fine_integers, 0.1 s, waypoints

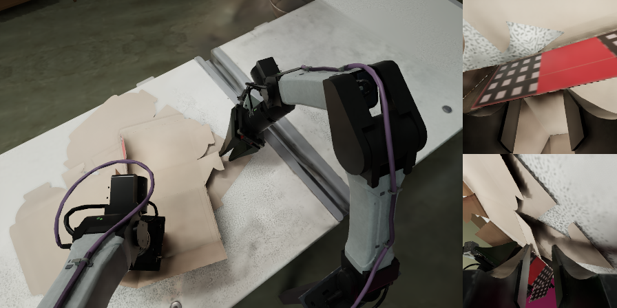R 392 -178 32, 24 65 -72, -51 -55 -66, 26. L 289 70 21, 21 8 -97, 81 -57 13, 50. Camera 99 -1 685, 39 -25 -89, -54 -84 0
39170,-17781,3220,-22595,7489,-296,2552,28876,6974,2149,27416,14412,3499,5015

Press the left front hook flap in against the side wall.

39089,-19391,7420,-22239,7111,-695,2654,26350,8591,1549,28605,14558,2451,5256
